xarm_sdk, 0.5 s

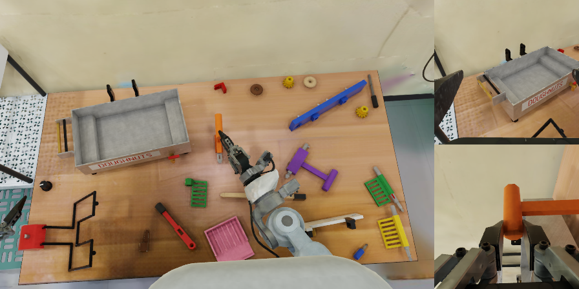R 470 -6 134, 87 49 0, 0 -1 -100, 20. L 299 445 317, 89 -38 -24, -39 -92 -2, 101. Camera 101 26 965, 38 -2 -92, -6 -100 0
right.set_servo_cartesian([469.5, -6.5, 134.1, -90.0, -0.4, -60.5])
right.set_gripper_position(167)
left.set_servo_cartesian([298.8, 444.6, 317.2, -175.9, -76.2, -27.2])
left.set_gripper_position(850)

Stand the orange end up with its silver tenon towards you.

right.set_servo_cartesian([468.7, -5.9, 132.4, -90.1, -0.4, -60.4])
right.set_gripper_position(354)
